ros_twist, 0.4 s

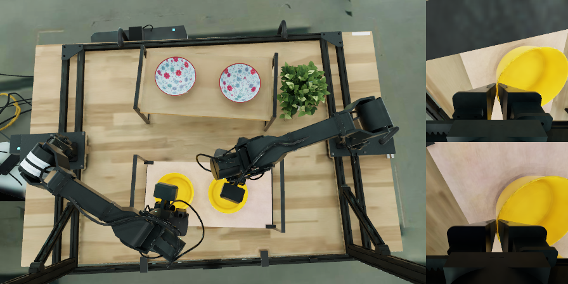R -106 -79 90, -14 23 -96, -91 35 21, 2. L -205 115 95, 17 -22 -96, 95 -22 22, 2. Camera -185 -20 1029, 19 0 -98, -5 -100 -1

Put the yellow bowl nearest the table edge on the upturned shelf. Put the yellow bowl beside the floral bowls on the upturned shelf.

right_twist: {linear: {x: 0.000, y: 0.000, z: -0.007}, angular: {x: 0.00, y: 0.00, z: 0.00}}
right_gripper: {position: 0.000}
left_twist: {linear: {x: 0.001, y: 0.000, z: -0.012}, angular: {x: 0.01, y: 0.01, z: 0.00}}
left_gripper: {position: 0.000}
